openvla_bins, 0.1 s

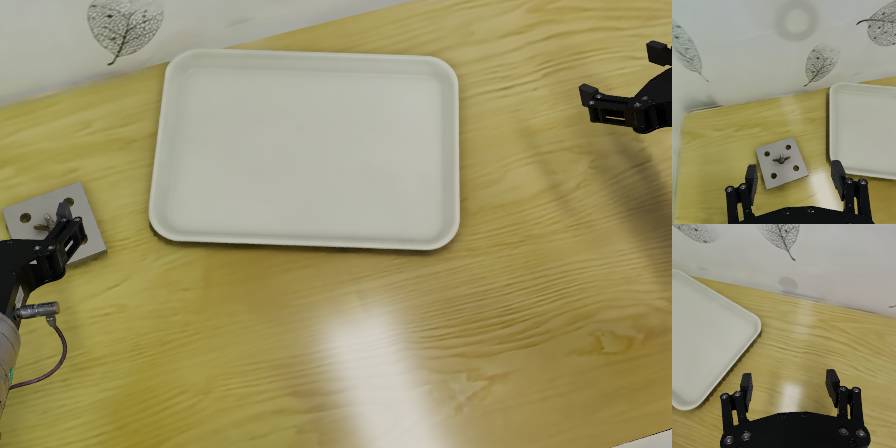R 251 -127 827, -47 -37 80, 82 -51 25, 71. L -251 3 754, -10 -53 84, 99 -13 3, 71. Camera 885, 0 -38 -92

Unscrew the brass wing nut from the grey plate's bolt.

128 128 128 128 128 128 255 126 127 132 126 128 126 255
